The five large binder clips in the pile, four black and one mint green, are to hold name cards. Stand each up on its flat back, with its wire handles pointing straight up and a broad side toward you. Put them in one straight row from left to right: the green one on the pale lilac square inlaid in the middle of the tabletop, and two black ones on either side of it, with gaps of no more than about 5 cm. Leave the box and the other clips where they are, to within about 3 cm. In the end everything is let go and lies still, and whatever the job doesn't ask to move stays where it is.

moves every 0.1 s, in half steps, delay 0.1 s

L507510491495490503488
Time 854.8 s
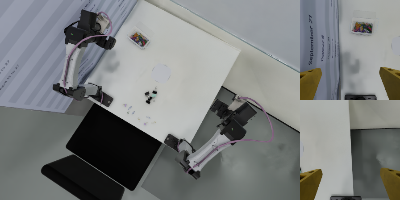C582 R586726273524588540584501446094 L433730363519588542588504452095

L514522480489480504488
L541544459478476511480
L560564441470472513486
L581582424461472516480
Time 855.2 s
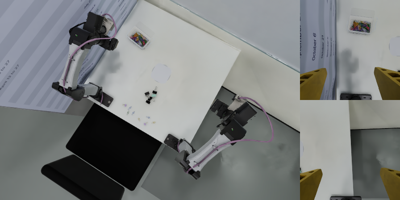C582 R586726273524588540584501446094 L441733358516591538589503455071

L588592417456472519487
L592596413454472520481
L594598412454474520487
L590598409456474519493
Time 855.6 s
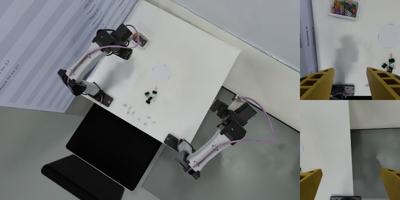C582 R586726273524588540584501446094 L460747344507598517591501458046

L590598409456476519500
L591600406453478519500
L597600408452480517500
L597598408454480516500
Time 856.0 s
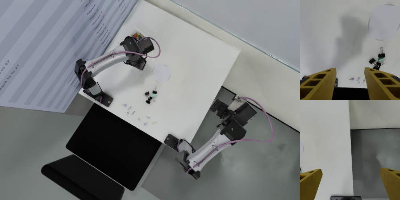C582 R586726273524588540584501446094 L477763330496600496593502463046

L599592409455482515500
L599586411456482512500
L593586414457484514500
L576578425463486512500
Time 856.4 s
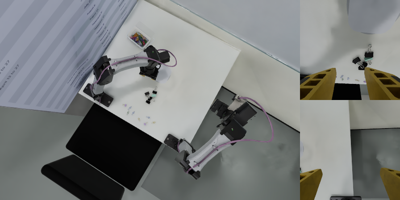C582 R586726273524588540584501446094 L494779318490596475595502468046

L562568435469490514500
L539544451477492512500
L522526466483494510500
L505512476487496510500
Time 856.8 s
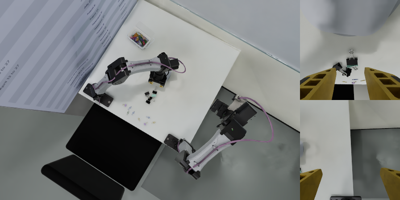C582 R586726273524588540584501446094 L503789311488593465595501470046

L496504481490496511500
L491502485493498511500
L486502485493498511500
L485502486494498513500
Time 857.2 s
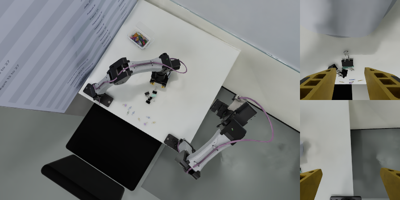C582 R586726273524588540584501446094 L505790311489592464596500471046

L485502486494498513500
L485502486494498513500
L483502487493500511500
L484500489496500509500
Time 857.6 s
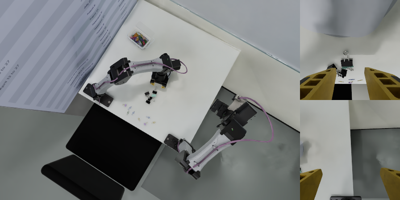C582 R586726273524588540584501446094 L504790310487592462596502471046

L489498493497500507500
L493498497
hold
hold
